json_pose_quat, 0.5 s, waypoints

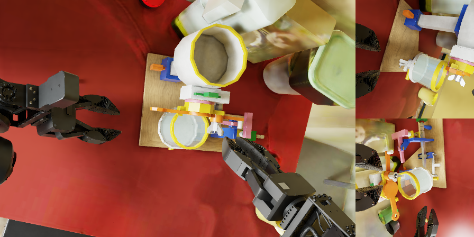R 439 -10 252, 50 36 -79, -26 93 26, 27. L 420 168 69, 14 -89 -43, -92 -28 29, 35. Camera 366 336 868, 12 -35 -93, 28 -89 37
{"right": {"position": [0.439, -0.010, 0.252], "rotation": [0.280, -0.089, 0.942, 0.164], "gripper": 0.027}, "left": {"position": [0.420, 0.168, 0.069], "rotation": [0.408, 0.722, -0.438, 0.347], "gripper": 0.035}}

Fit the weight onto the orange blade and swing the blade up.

{"right": {"gripper": 0.028}, "left": {"position": [0.447, 0.309, 0.052], "rotation": [0.189, 0.803, -0.326, 0.463]}}
